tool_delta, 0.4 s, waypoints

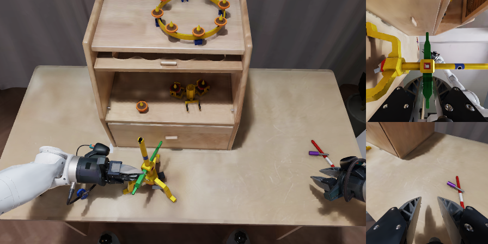R 395 793 300, -38 77 52, 83 4 55, 35. L -119 730 275, 100 1 -7, 1 -100 1, 20. Camera 861, 0 85 52, 100 0 0

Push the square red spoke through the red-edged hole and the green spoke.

R456596469487481509501 L500500500500500500480
